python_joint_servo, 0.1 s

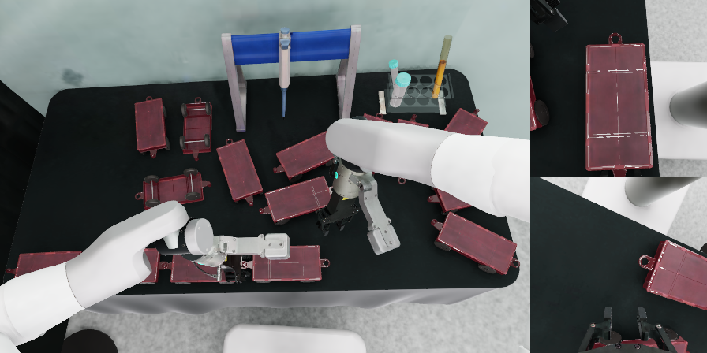R joints 104 16 -138 -74 -23 -61 16, 374 -79 78, -31 12 -94, -39 89 24, 31. L joints -46 56 73 -117 -12 52 -48, 290 116 39, 2 -31 -95, -100 -5 0, 31. Camera 142 2 886, 39 8 -92, 5 -100 -7
right.servo_j([1.812, 0.272, -2.400, -1.300, -0.395, -1.060, 0.272])
right.gripper.move(0.031)
left.servo_j([-0.798, 0.969, 1.278, -2.042, -0.202, 0.908, -0.842])
left.gripper.move(0.031)

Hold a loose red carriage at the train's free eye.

right.servo_j([1.780, 0.266, -2.410, -1.201, -0.154, -1.077, 0.440])
right.gripper.move(0.032)
left.gripper.move(0.032)
